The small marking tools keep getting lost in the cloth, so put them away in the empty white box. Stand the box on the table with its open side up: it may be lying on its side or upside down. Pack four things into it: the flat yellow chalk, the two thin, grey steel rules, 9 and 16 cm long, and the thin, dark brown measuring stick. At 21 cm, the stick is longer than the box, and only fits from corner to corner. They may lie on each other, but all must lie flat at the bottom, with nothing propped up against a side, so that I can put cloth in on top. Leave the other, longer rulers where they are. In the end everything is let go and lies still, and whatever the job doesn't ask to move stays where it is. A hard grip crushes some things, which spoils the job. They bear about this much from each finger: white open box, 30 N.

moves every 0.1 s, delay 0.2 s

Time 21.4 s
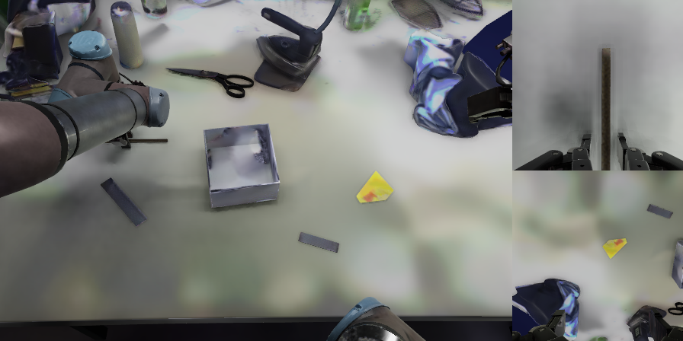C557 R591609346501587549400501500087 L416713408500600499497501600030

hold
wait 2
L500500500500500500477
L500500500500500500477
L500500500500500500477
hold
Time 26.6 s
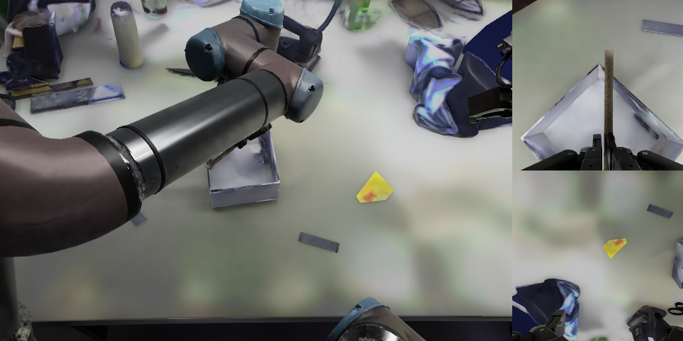C557 R591609346501587549400501500087 L492681384486597482420500560008

hold
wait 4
L499505500
L498510500500499500500
L498516500
L498521500
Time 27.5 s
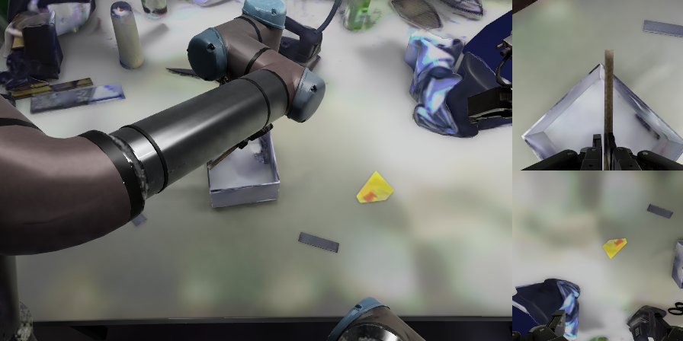C557 R591609346501587549400501500087 L493682384486597481420500559008

L498524500
L498525500
L499520500
L499520500
L499520500
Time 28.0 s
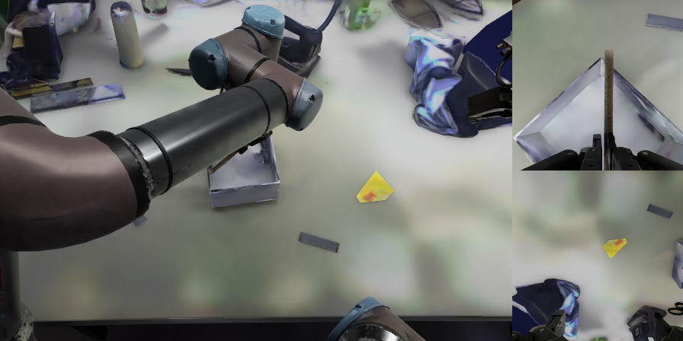C557 R591609346501587549400501500087 L493688384486597481419500559008

L499522500
L499524500
L499519500
L499520500
L499520500
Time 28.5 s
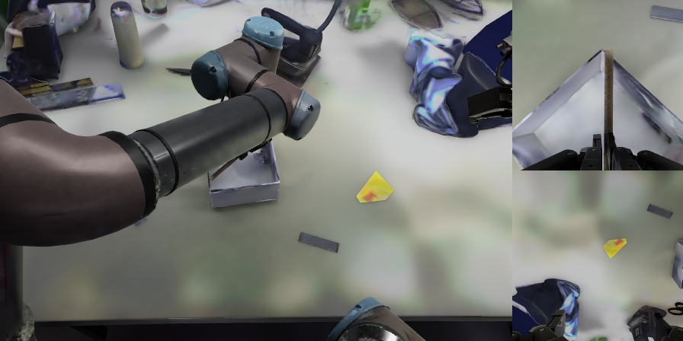C557 R591609346501587549400501500087 L493694384486597481419500559008

L499522500
L498524500
L498519500
L499520500504499497500
L499520500508499495500
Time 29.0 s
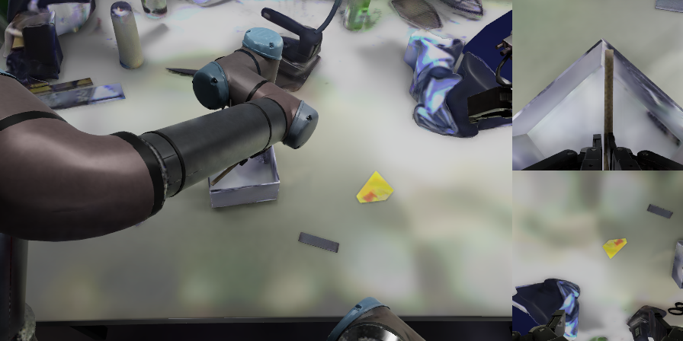C557 R591609346501587549400501500087 L493700384486597481419500559008

L499522501511499492500
L499522501513500491500
L500522501514500490500
L500523501515500490500
L500517501512500492500
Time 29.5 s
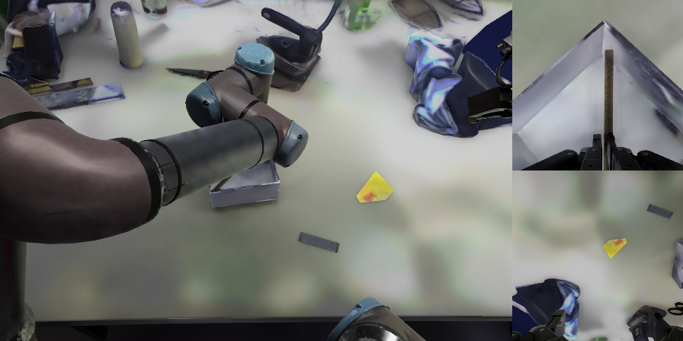C557 R591609346501587549400501500087 L493707384492599489419500558008

L500511500508500495500
L499506500505500497514
L499502500502500499514
L499500500501500499514
L499500500501500500514
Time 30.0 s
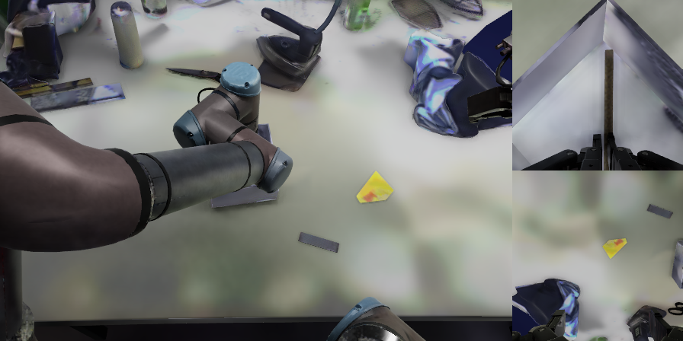C557 R591609346501587549400501500087 L493712384499600499419500558008

L500477500
L500455500
L500434500
L501420500
L491428497500492500524
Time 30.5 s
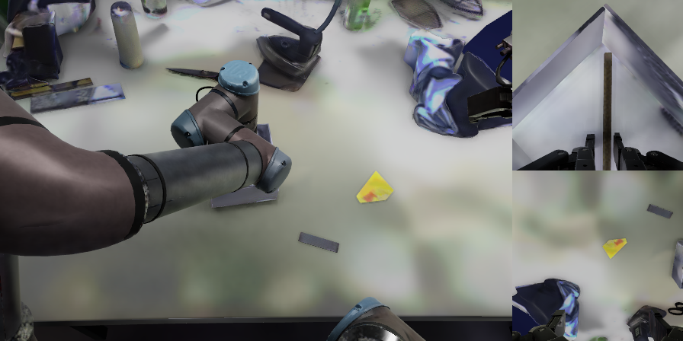C557 R591609346501587549400501500087 L492708384500600500419500558022

L481439494500483500524
L472452491500476500524
L465461490500470500524
L471473491499476500511
L479483493499483500500
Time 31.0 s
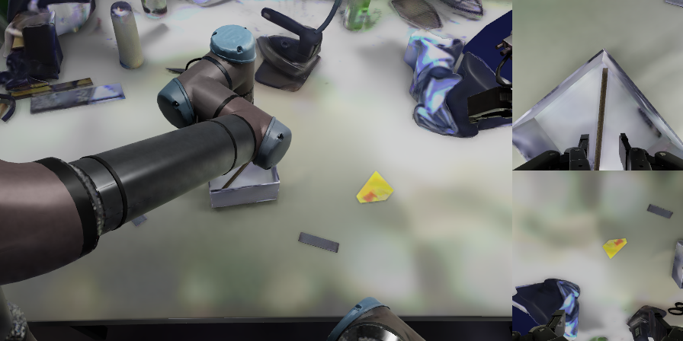C557 R591609346501587549400501500087 L489688383500600500413500549041

L488490496499490500500
L494495498499495500500
L497497499
L498499499
hold
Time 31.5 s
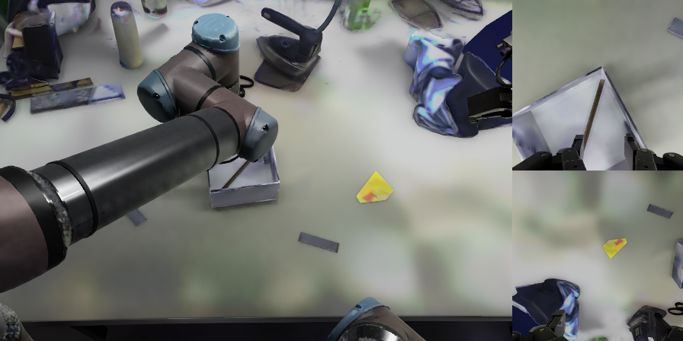C557 R591609346501587549400501500087 L484683382500600500406500534046

hold
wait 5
L495503500500497500500
L481510500500491500500
L459520499500480500500
L434532495500469500500
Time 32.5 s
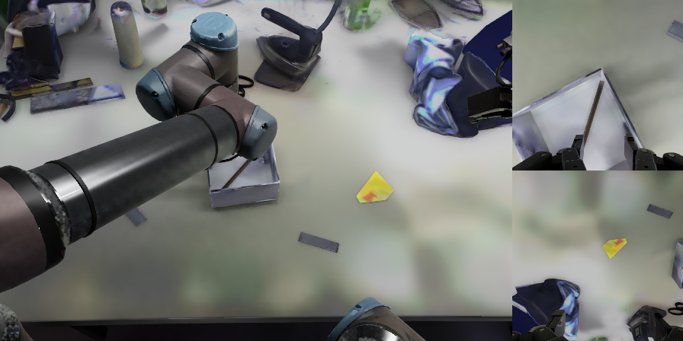C557 R591609346501587549400501500087 L483683382500600500405500532046

L411542489500457500500
L394550481500448500500
L383555471500442500500
L407543474500454500500
L407543467500453500500
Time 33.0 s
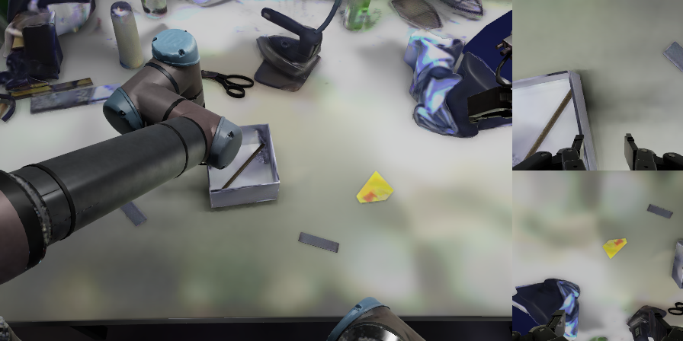C557 R591609346501587549400501500087 L463692381500600500400500499046

L411540461500454500500
L414539456500454500500
L422535456500457500500
L440527463500466500500
L460518474500477500500
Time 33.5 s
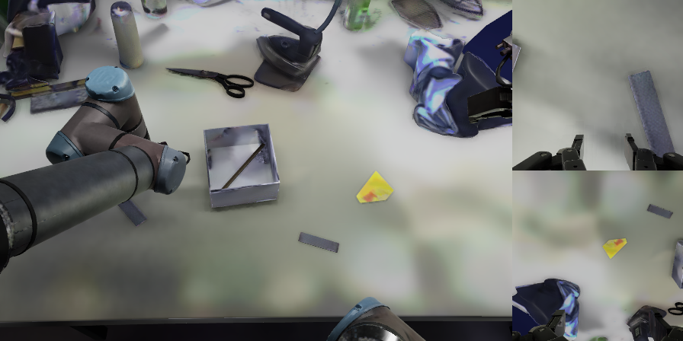C557 R591609346501587549400501500087 L434705371500600500413500451046

L477511484500486500500
L488506491500493500500
L494503495500496500500
L497502497
L498501498
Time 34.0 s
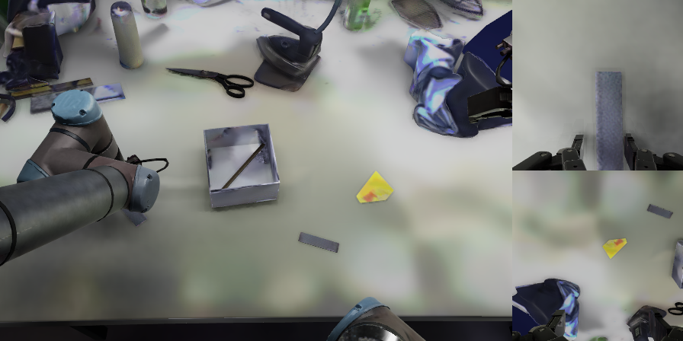C557 R591609346501587549400501500087 L422711364500600500426500432046

hold
hold
hold
hold
hold
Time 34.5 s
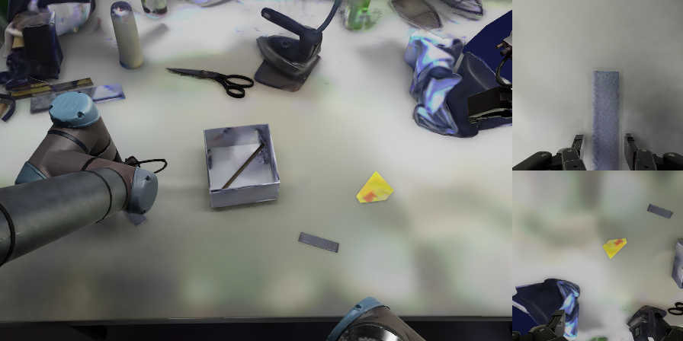C557 R591609346501587549400501500087 L421711364500600500428500431046

L501500500
L501501499
L501502498
L501502497
L501502497500501500500
L501503497
L501502498
L501503498
L501503499
L501503499
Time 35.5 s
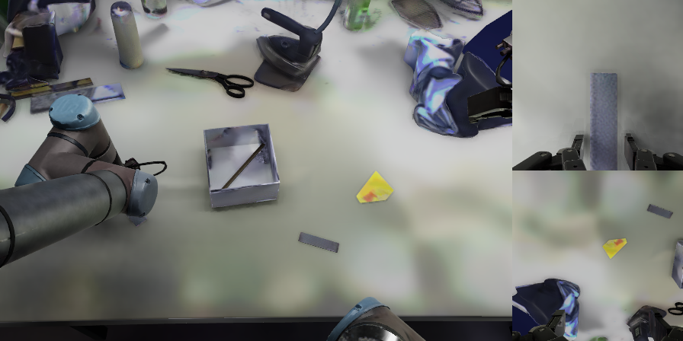C557 R591609346501587549400501500087 L421712363500600500427500431046

L500504499
L500504499
L500504500
L500504500
L500503500
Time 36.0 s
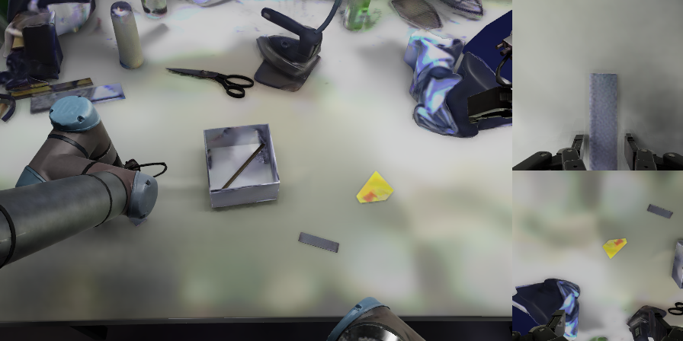C557 R591609346501587549400501500087 L421712363500600500427500431046

L500503500
L500503500
L500503499
L500503499
L500503499
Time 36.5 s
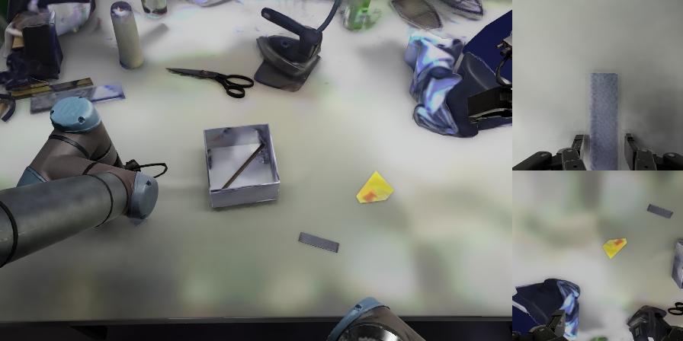C557 R591609346501587549400501500087 L421713363500600500427500431046

L500502500
L500502500
hold
L500502500
L500502500
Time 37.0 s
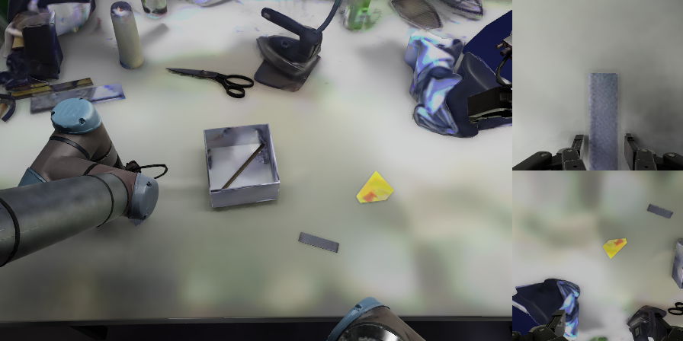C557 R591609346501587549400501500087 L421714363500600500427500432046

L500500500
hold
L500499500
L500498499
L500497499
L500496499
L500496499
L500497500
L500497500
L500498501
hold
hold
L500501501
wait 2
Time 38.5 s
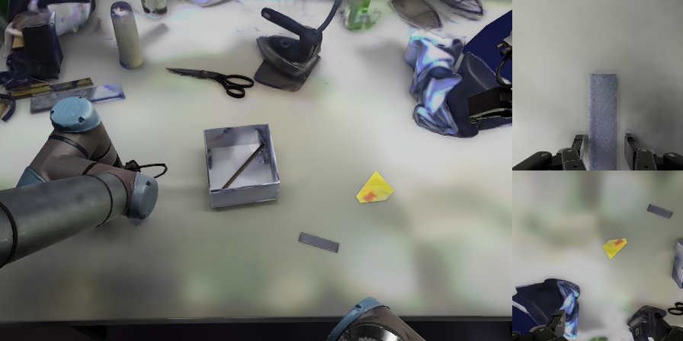C557 R591609346501587549400501500087 L421713363500600500427500432046

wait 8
L500500500500500500483
L500500500500500500483
L500500500500500500483
hold
hold
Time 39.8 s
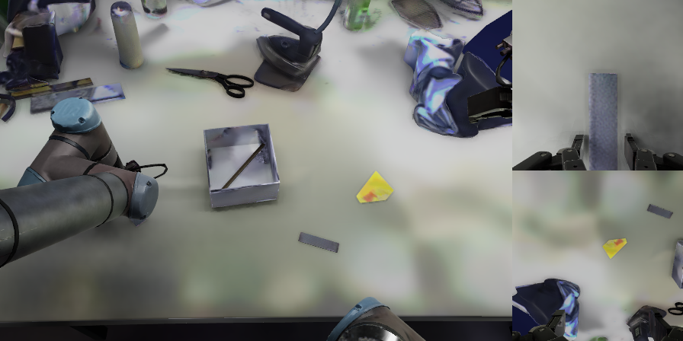C557 R591609346501587549400501500087 L421713363500600500427500432040

hold
L500482500
L500464500
L500446500
L500434501
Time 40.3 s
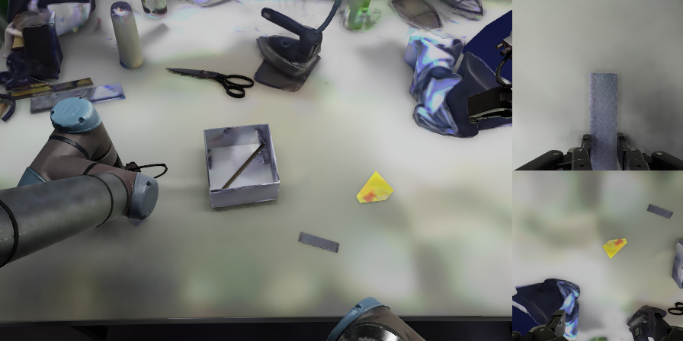C557 R591609346501587549400501500087 L421713363500600500427500432030

L519432507500493500500
L538433513500485500500
L537450513500485500500
L530466510501488500500
L519480506501493500500
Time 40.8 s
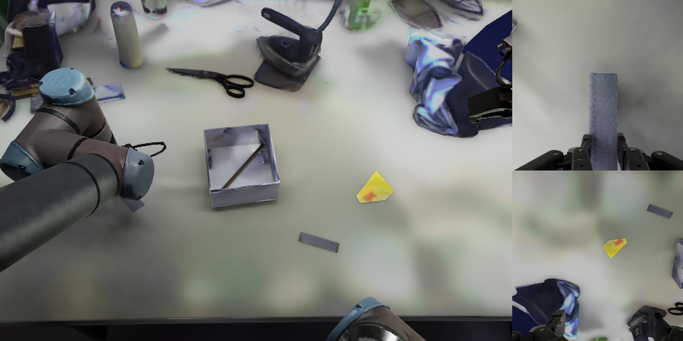C557 R591609346501587549400501500087 L424695364500600499430499428030

L511489504501496500500
L506494502
L503496502
L502498501
hold
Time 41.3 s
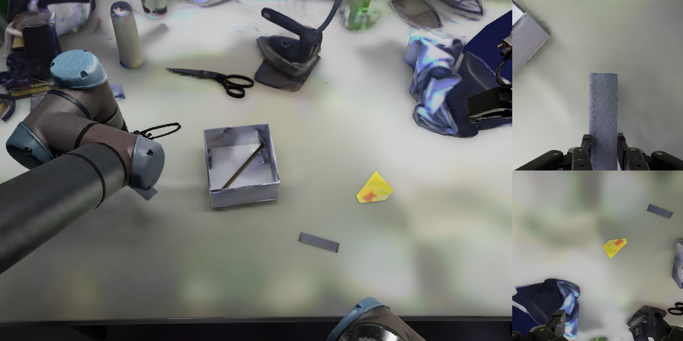C557 R591609346501587549400501500087 L430689365500600500437500423030

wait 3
L514499510
L554496533
L610495558
L603496552
L644499558
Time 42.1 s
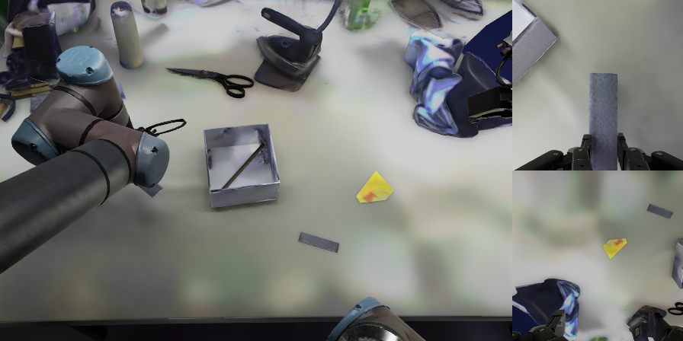C557 R591609346501587549400501500087 L435688369500600500437500422030

L613501541
L633504537
L600505524
L592506518
L563505510
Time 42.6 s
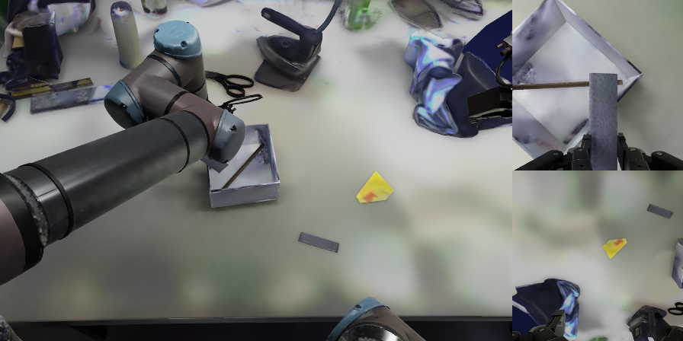C557 R591609346501587549400501500087 L472687383500600500437500423030

L540504505
L523503502
L511502501
L505502500
L502502500
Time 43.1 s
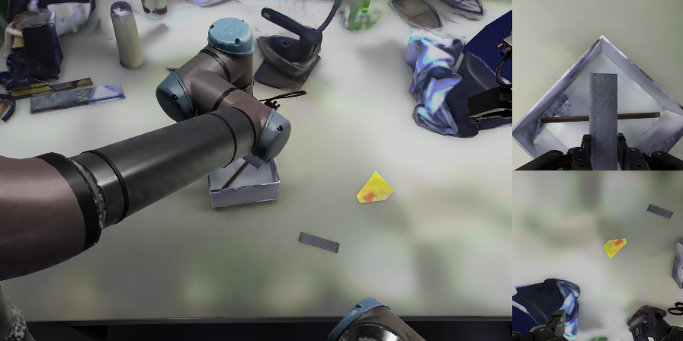C557 R591609346501587549400501500087 L490688386500600500437500423030

hold
hold
hold
hold
hold
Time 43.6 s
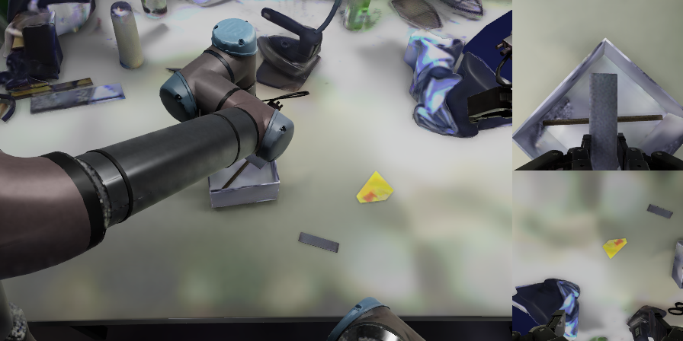C557 R591609346501587549400501500087 L491688386500600500437500422030

hold
L500505500
L500511501
L500511501
L500516501
L500518500
L500521500
L500523500
L500525500
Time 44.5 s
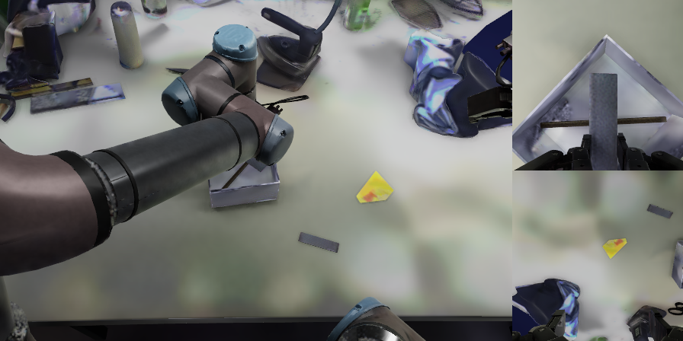C557 R591609346501587549400501500087 L491692386500600500437500422030

L500525500
L500526500
L500526500
L500526500
L500526500
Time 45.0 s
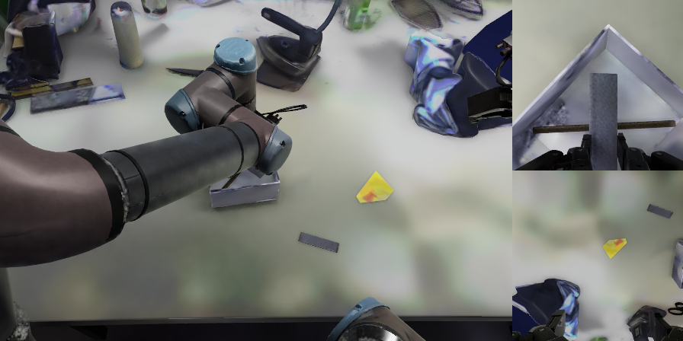C557 R591609346501587549400501500087 L491699386500600500437500422030

L500525500
L500525500
L499523500
L499520500
L499515500
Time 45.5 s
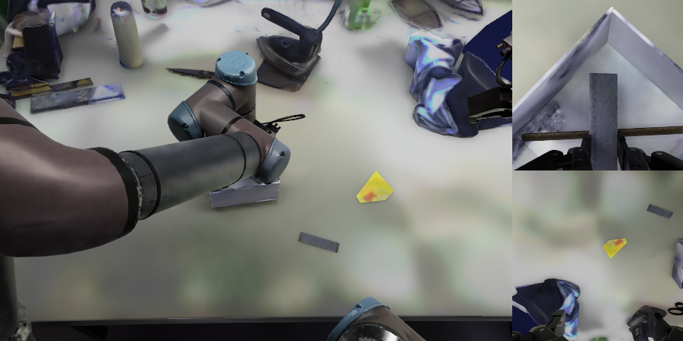C557 R591609346501587549400501500087 L492706386500600500437500422030

L500510500
L500506500500500500514
L500503500500500500514
L500502500500500500514
L500501500500500500514
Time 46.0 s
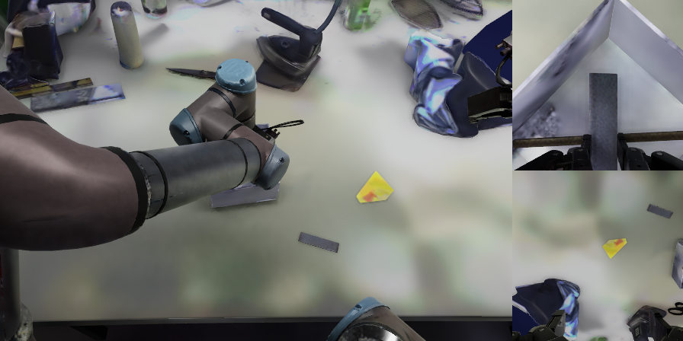C557 R591609346501587549400501500087 L492711386500600500437500422030

L500479500
L500458500
L500436500
L500421501
L482423494500500500540
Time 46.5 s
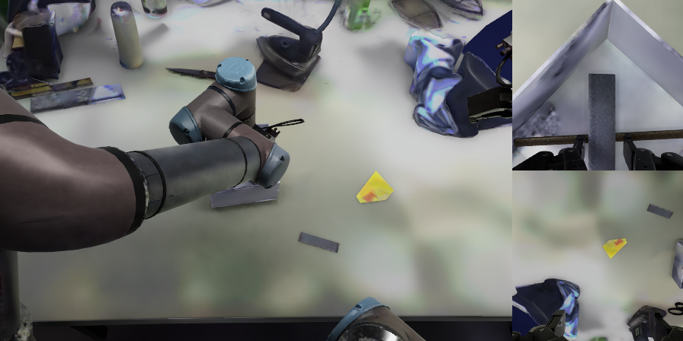C557 R591609346501587549400501500087 L491708386500600500437500422044

L465428487500500500540
L448435481500500500540
L437440476500500500540
L448457480500500500531
L445458479500500500517
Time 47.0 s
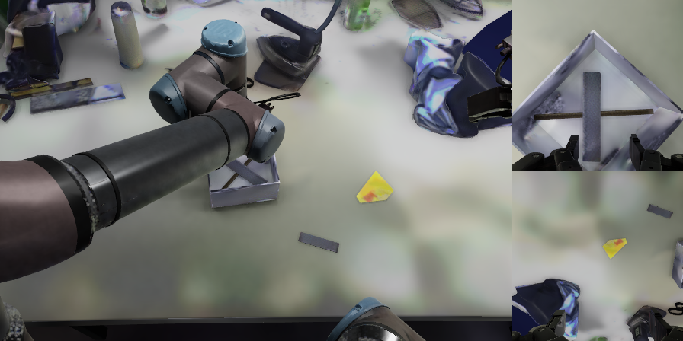C557 R591609346501587549400501500087 L485686384500600500437500422063

L443458478
L437455476
L432451473
L429449472
L445460478
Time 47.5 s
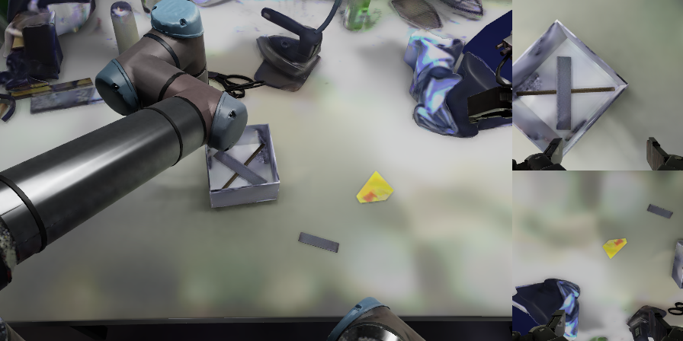C557 R591609346501587549400501500087 L468673378500600500437499422087

L444460478
L442459477
L437455475
L431451473
L429449472
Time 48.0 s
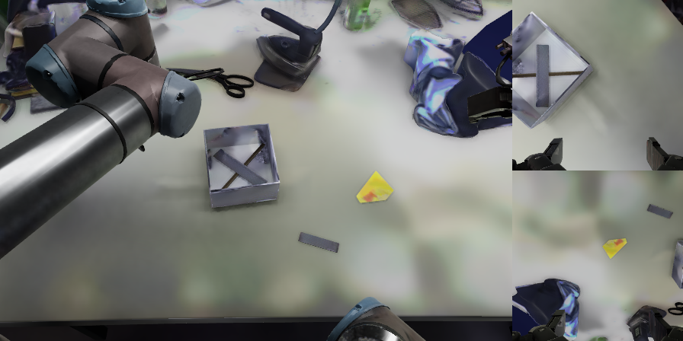C557 R591609346501587549400501500087 L449660372500600500437499422087

L445459479
L444459478
L443458478
L454466482
L467475487
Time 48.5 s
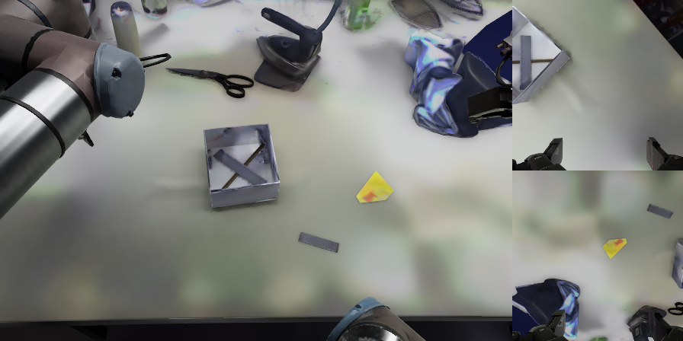C557 R591609346501587549400501500087 L431647365500600499437499422087

L480484492
L490491496
L495495498
L497496499
L498497499
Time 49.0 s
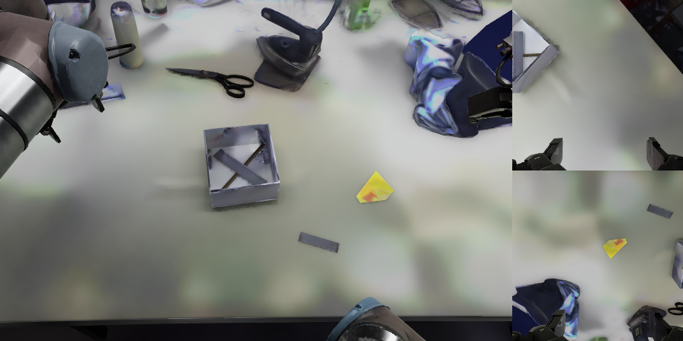C557 R591609346501587549400501500087 L421641362500600499437499422087

hold
hold
hold
hold
hold
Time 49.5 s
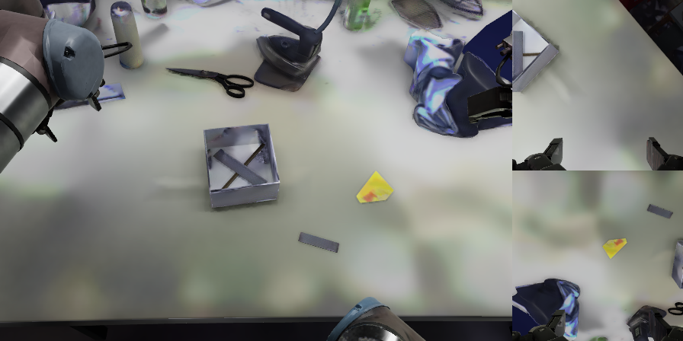C557 R591609346501587549400501500087 L421640362500600500437500422087

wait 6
R499506503499498500500
R496524512496492498500
R488552524492482497500
R475587535488471494500
R456622540484460491500
R460605532486466493500
R441627526484459491500
R453595516488469493500
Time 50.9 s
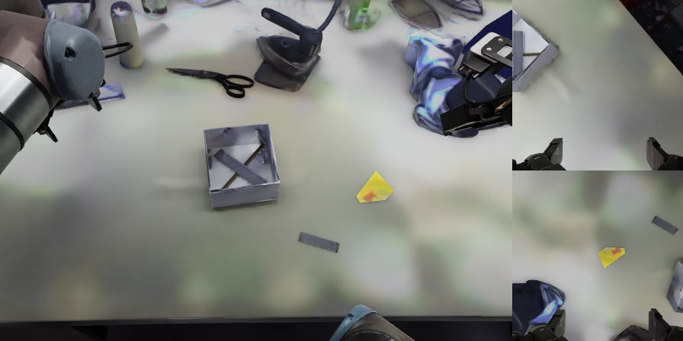C557 R586627353495591541402504479087 L421640362500600500437500422087

R435619506486461491500
R448591501489470493500
R431615488487461490500
R446588486490470492500
R433608471488462490500
